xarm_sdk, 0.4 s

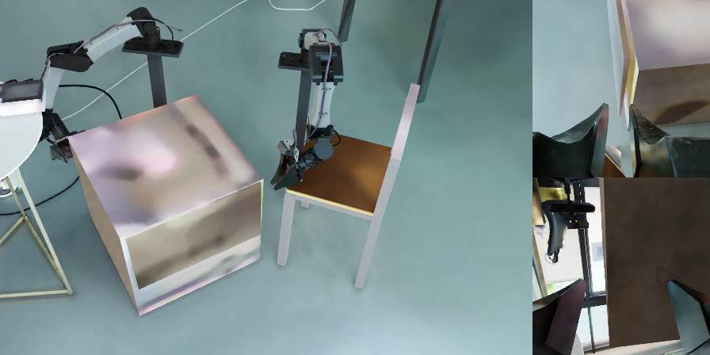R 344 -502 341, 63 66 -41, -73 68 -2, 86. L 456 227 436, 50 -81 -30, -85 -52 -1, 21. Camera 1708 303 1802, -68 -6 -73, -12 99 4
right.set_servo_cartesian([344.2, -502.4, 340.9, -177.3, 66.1, -130.8])
right.set_gripper_position(843)
left.set_servo_cartesian([455.5, 226.7, 435.9, -178.0, -72.8, -60.6])
left.set_gripper_position(204)

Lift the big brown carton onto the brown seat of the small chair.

right.set_servo_cartesian([344.4, -487.0, 333.6, -184.7, 60.7, -131.9])
right.set_gripper_position(850)
left.set_servo_cartesian([462.1, 229.3, 428.6, -187.8, -74.5, -50.0])
left.set_gripper_position(205)
